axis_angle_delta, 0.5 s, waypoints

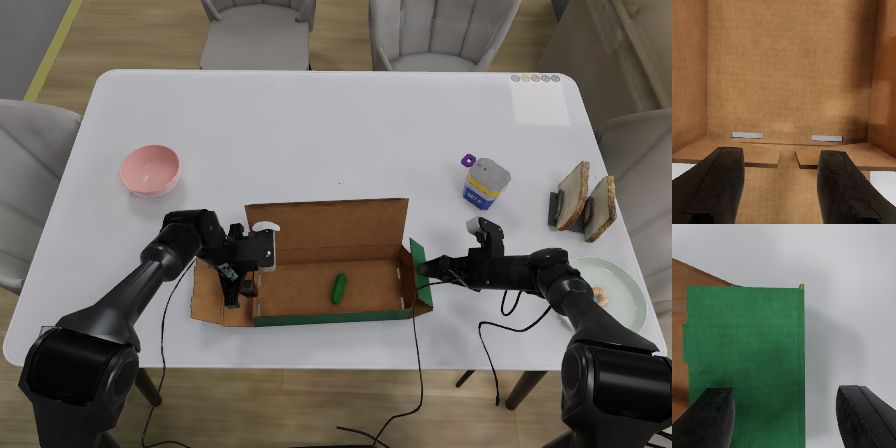R 349 -207 79, 32 63 -71, 3 -75 -66, 50. L 343 145 76, 3 -26 -96, -100 -3 -3, 35. Camera -3 -5 896, 49 -1 -87, -1 -100 1

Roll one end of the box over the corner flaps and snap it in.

right position: -0.5 3.0 -0.8; rotation: 1.00 0.04 0.07 11.3; gripper: 4.8
left position: -0.3 0.2 -0.6; rotation: 0.31 0.95 0.10 1.4; gripper: 3.4
